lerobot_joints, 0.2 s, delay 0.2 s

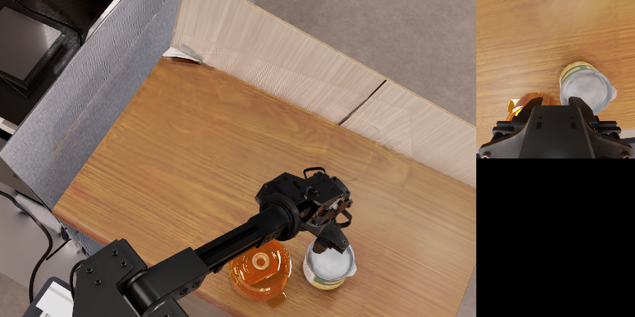R joints -20 9 19 2 59 -15, 300 -102 88, 3 0 -100, -13 -99 -1, 27. Camera 30 -145 870, 37 21 -90, 49 -87 0
{"j1.pos": -19.7, "j2.pos": 9.1, "j3.pos": 19.4, "j4.pos": 2.5, "j5.pos": 58.5, "j6.pos": -14.7, "grip.pos": 53}

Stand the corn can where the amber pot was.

{"j1.pos": -20.5, "j2.pos": 12.4, "j3.pos": 16.4, "j4.pos": 1.6, "j5.pos": 60.0, "j6.pos": -12.8, "grip.pos": 51}
